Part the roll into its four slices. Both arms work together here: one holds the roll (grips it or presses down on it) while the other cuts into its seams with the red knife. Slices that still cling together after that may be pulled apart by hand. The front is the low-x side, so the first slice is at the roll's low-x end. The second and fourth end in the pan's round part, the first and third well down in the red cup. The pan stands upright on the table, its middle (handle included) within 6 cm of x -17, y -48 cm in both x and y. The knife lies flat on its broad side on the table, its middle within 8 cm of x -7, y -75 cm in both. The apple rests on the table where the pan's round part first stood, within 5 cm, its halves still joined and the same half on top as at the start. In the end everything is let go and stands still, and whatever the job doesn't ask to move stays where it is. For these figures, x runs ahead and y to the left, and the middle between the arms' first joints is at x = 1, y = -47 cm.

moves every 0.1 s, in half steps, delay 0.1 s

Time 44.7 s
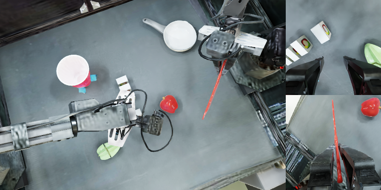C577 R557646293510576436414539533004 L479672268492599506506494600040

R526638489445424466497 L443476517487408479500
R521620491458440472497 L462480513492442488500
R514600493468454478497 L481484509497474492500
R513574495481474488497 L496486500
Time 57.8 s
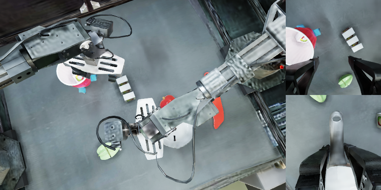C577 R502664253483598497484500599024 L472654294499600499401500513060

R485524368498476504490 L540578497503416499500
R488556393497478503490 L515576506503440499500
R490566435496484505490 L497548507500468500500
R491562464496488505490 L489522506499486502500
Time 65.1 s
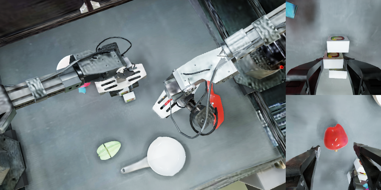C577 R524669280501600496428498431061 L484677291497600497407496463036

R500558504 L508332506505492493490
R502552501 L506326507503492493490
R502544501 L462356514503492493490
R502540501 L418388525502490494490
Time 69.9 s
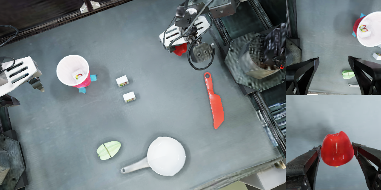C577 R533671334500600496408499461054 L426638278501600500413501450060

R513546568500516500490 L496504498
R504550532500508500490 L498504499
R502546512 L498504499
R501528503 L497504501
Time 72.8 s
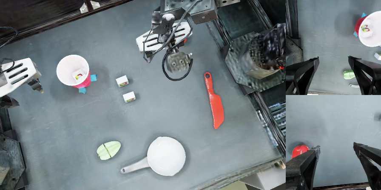C577 R512662314501600498405500468060 L426639278500600500413500450060

R403492380
R402492377
R410498389500498504500
R417504398502498505500
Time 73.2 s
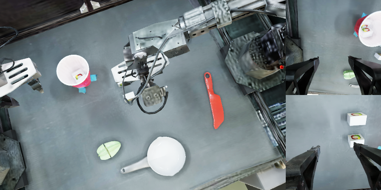C577 R498662296502600499405501468060 L426639278500600500413500450060

R446522437
R470538468
R482522490498500506500
R486504496498500506500
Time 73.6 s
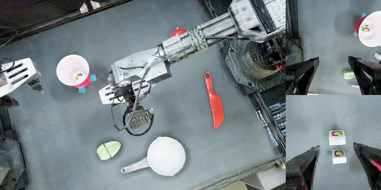C577 R491668286502600500406501467060 L426639278500600500413500450060

R493492501
R495490502
R493488501
R493488501
R493488501
R495490502
R494490500
R494488500
R493488501
R493488501
R496490500
R498522506498496504500
R500554515498492504500
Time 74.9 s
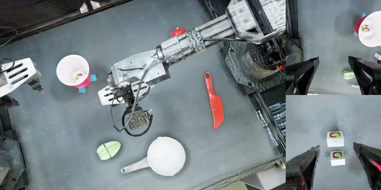C577 R490670285500600500406500467060 L426639278500600500413500450060

R503566514499494502500
R504558512
R501532509
R501516507
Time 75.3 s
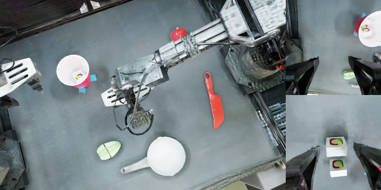C577 R490680286499600499407499464060 L426639278500600500413500450060

R502504505
R502504505
R502502505500498500461
R502500505500498500461
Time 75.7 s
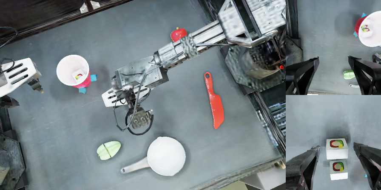C577 R490680286499600499407499464054 L426639278500600500413500450060

R502500505500500500474
R502500505500500500486
R501500507500500500486
R501500507500500500486
R502500505
R502500505
R502500505
R502500505
R501500507
R502500505
R501500507
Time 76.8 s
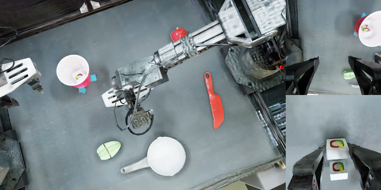C577 R490680286499600499407499463037 L426639278500600500413500450060

R502500505
R498498504
R500500504
R500474504
R500450504
R504404495500496500490
R501362483498490504490
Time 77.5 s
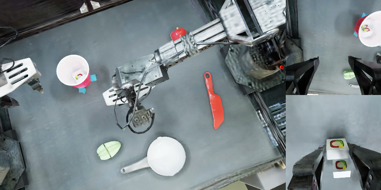C577 R492678288502600500407502464037 L426639278500600500413500450060

R520378437497486507490
R544410395497484507490
R565448360497482507490
R577470352498484504490
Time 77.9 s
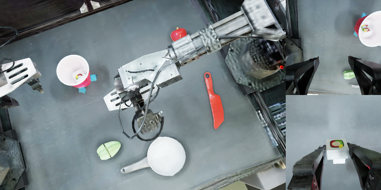C577 R498661275501600500410501456037 L426639278500600500413500450060

R581482358498484504490
R581486362498486504490
R581486362498486504490
R581486362497486503490
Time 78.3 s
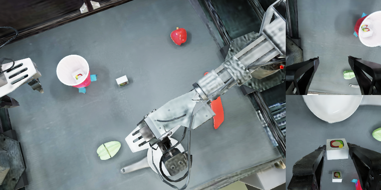C577 R510661255501600500413501450037 L426639278500600500413500450060

R566522378497484503490
R554562397497484503490
R529586436499490502490
R514590467499494502490
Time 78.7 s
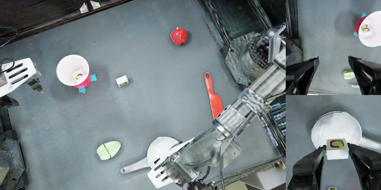C577 R522669235500600499419500441037 L426639278500600500413500450060

R505574487
R503556493
R502532494
R505514493
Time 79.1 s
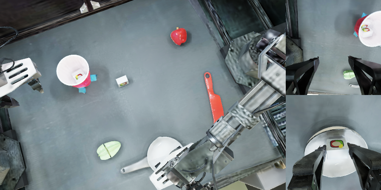C577 R522679234500600499419499441037 L426639278500600500413500450060

R505504493
R504504495
R504504495500500500514
R504506495500500500508
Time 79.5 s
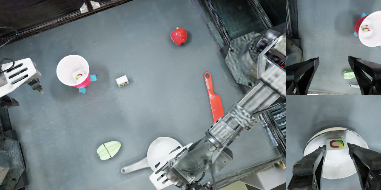C577 R522680234500600499419499441039 L426639278500600500413500450060

R504504495500500500505
R505500493
R505500493
R505500493
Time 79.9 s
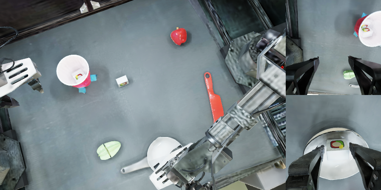C577 R522680234500600499419499441045 L426639278500600500413500450060

R505500493
R505500493
R504502495
R504502495
R503502497
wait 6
R491454505500502500517
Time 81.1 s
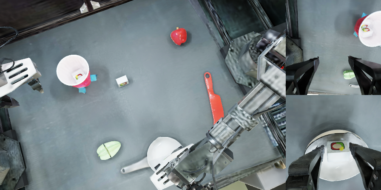C577 R522680234500600499419499441045 L426639278500600500413500450060

R484412513500502500517
R455410551497504501510
R428426585493508506500
R413452616494512504500
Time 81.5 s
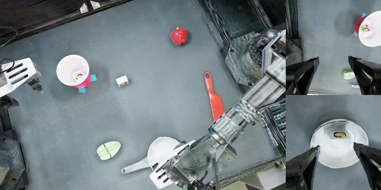C577 R521672239502600501419502441061 L426639278500600500413500450060

R419468629497514503500
R425470625497512503500
R427474624497510503500
R427474624497510503500
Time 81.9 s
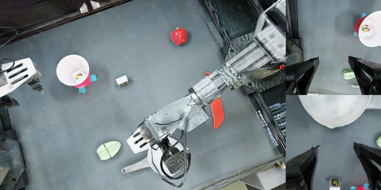C577 R507669260501600500415501447061 L426639278500600500413500450060

R428474626498510504500
R426470627498512504500
R421470623498510506500
R422474621498510504500
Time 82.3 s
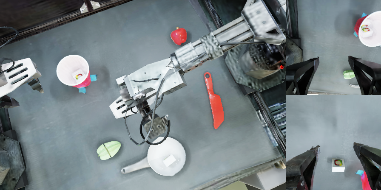C577 R496667281501600500412501452061 L426639278500600500413500450060

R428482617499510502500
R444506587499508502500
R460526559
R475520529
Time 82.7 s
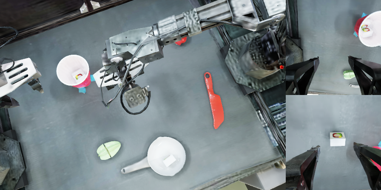C577 R486667300501600500410501457061 L426639278500600500413500450060

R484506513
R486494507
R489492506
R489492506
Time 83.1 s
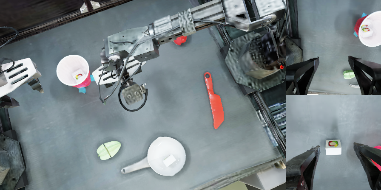C577 R485669301501600500410500457061 L426639278500600500413500450060

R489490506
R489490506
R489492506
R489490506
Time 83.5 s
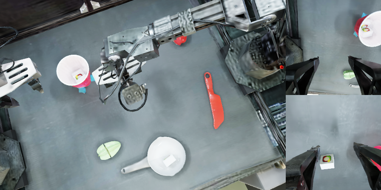C577 R485669301501600500410500457061 L426639278500600500413500450060

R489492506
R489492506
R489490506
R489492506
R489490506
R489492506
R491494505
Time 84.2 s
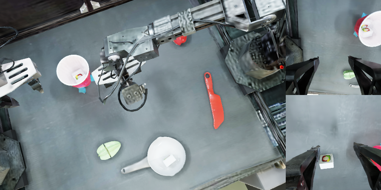C577 R484669301500600499410500457061 L426639278500600500413500450060

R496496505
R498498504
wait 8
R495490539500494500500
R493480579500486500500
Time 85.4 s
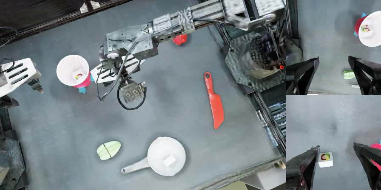C577 R483668302500600499411499455061 L426639278500600500413500450060

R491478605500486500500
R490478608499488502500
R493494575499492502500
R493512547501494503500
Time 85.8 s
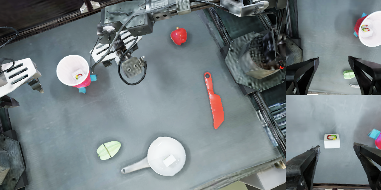C577 R482667319500600499414500448061 L426639278500600500413500450060

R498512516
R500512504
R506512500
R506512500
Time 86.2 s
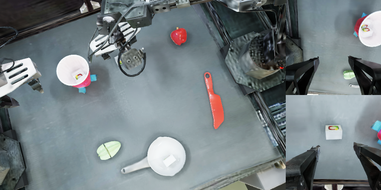C577 R480667323497600499415497447061 L426639278500600500413500450060

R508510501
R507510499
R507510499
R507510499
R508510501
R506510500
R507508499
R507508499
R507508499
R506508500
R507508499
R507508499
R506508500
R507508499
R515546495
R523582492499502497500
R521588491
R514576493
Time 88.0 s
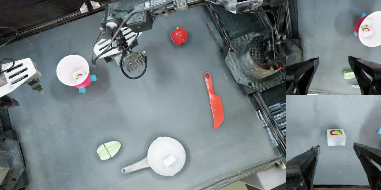C577 R482674323497600499415498447061 L426639278500600500413500450060

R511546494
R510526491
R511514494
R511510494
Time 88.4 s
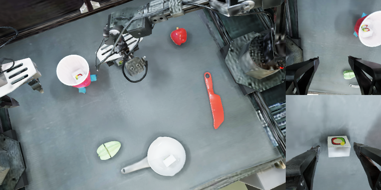C577 R482680323497600499415497447061 L426639278500600500413500450060

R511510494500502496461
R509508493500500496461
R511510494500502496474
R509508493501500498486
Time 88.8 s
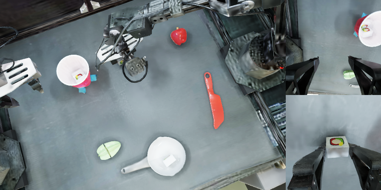C577 R482681323498600499415498447037 L426639278500600500413500450060

R508508492501500498486
R509508493501500498486
R509508493
R509508493
R509508495
R509508493
R509508493
R509508493
R509508493
R509508493
R509508493
R509482493
R508458492
R511412489
R502368484
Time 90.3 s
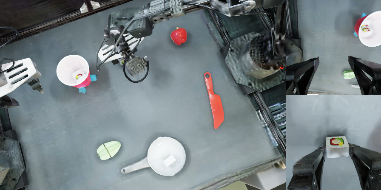C577 R484677322501600499415500447037 L426639278500600500413500450060

R516376440500498504490
R533408399
R547448366499494502490
R558474355500492500490
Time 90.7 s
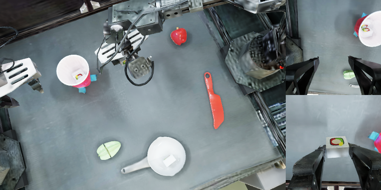C577 R487662312499600499415499447037 L426639278500600500413500450060

R562490355500494500490
R563492357
R563492359499496502490
R563492359
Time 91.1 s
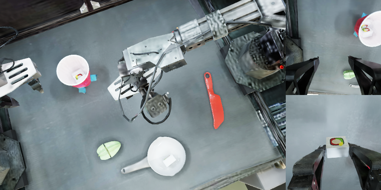C577 R497661287500600499416500445037 L426639278500600500413500450060

R563492359499494502490
R562492361499494502490
R563494359
R557494357
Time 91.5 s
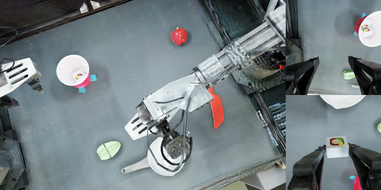C577 R508660262500600499418499443037 L426639278500600500413500450060

R546536378500496500490
R538574403500494500490
R519590445
R506590474
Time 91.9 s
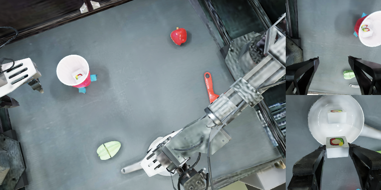C577 R516667243500600499419499441037 L426639278500600500413500450060

R502576496
R504560502
R504534502
R506518502
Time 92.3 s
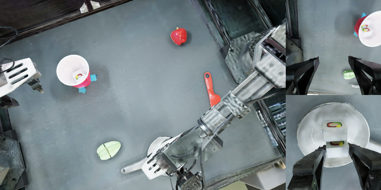C577 R516679241499600498420498440037 L426639278500600500413500450060

R506510502
R506508502
R506506502501500498514
R506506502501500498508
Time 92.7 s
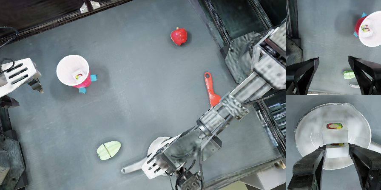C577 R516680241499600498420498440039 L426639278500600500413500450060

R506506502501502498505
R506506502
R506506502
R505506504
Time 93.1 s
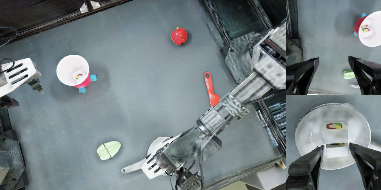C577 R516680241499600498420498441045 L426639278500600500413500450060

R507508505
R504504502
R504504502
R504504502
R504504502
R504504502
hold
R504502502
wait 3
R499458497
R494414493
R511390509499500502517
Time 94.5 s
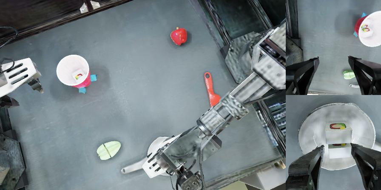C577 R517679242502600500419501441045 L426639278500600500413500450060

R530384527496500505517
R558414552496498505510
R576444568
R573464565
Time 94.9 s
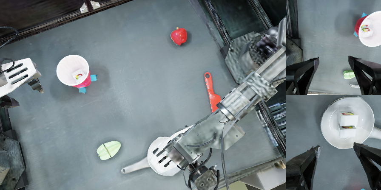C577 R526663250501600500419501441061 L426639278500600500413500450060

R564472555
R536484532
R517488511
R506494500
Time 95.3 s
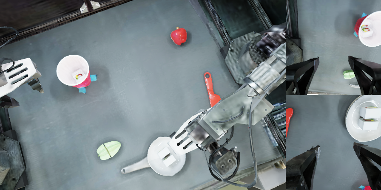C577 R534660257501600499419500441061 L426639278500600500413500450060

R503494499
R503494499
R503496499
R502494496
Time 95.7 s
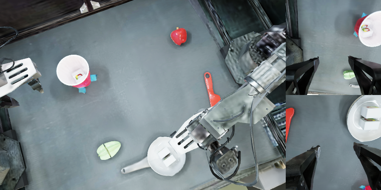C577 R534660257501600499419500441061 L426639278500600500413500450060

R502494496
R500494496
R500494496
R502494496
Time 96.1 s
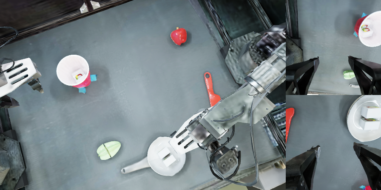C577 R534660257501600499419500441061 L426639278500600500413500450060

R501496498
R502494496
R502494496
R502494496
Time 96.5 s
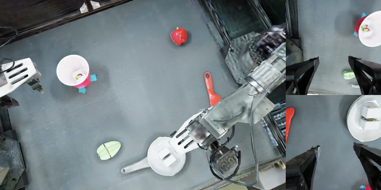C577 R534660257501600499419500441061 L426639278500600500413500450060

R501496498
R502494496
R502496496
